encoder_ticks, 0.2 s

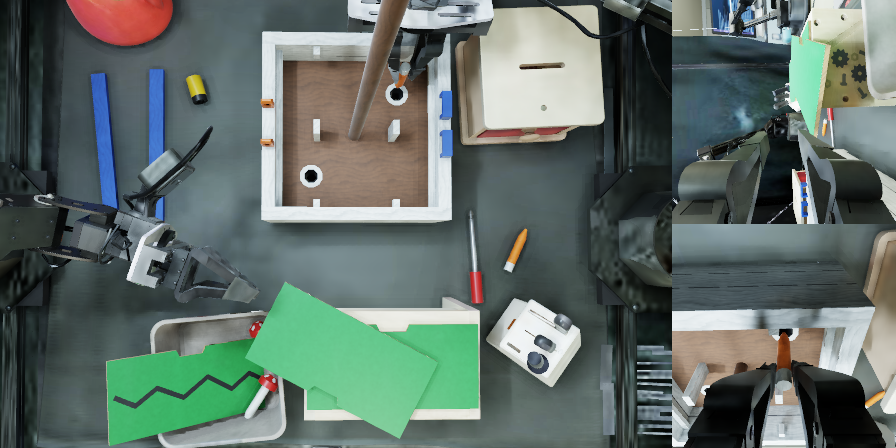R joints -38 24 -8 16 85 51, 203 -96 110, -34 0 -94, -2 -100 0, 11. L joints 4 -5 65 -155 56 78, -58 82 172, -30 -95 -9, 3 9 -100, 25. Camera -2 3 701, 3 -3 -100, 0 -100 3
1612,2320,1955,2234,3016,2629,11,2090,1994,2785,283,2689,2933,25

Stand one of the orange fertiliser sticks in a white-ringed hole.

1615,2316,1965,2235,3013,2626,0,2090,1994,2785,283,2689,2933,24
